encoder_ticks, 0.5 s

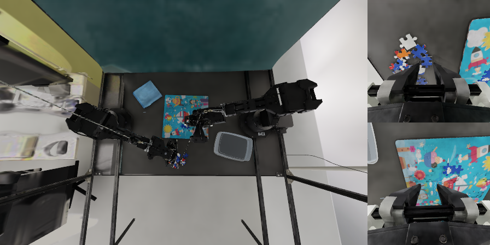R joints 4 13 16 -1 62 -84, -18 -77 83, 1 -2 -100, 4 100 -2, 34. L joints -26 25 10 0 57 161, -187 74 25, 0 1 -100, 99 -12 0, 30. Camera -156 -10 807, 20 2 -98, 0 -100 -2
2092,2196,2233,2040,2755,1095,34,1750,2329,2157,2052,2695,3880,30

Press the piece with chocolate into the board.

2092,2196,2233,2040,2755,1095,35,1750,2338,2162,2051,2682,3880,30
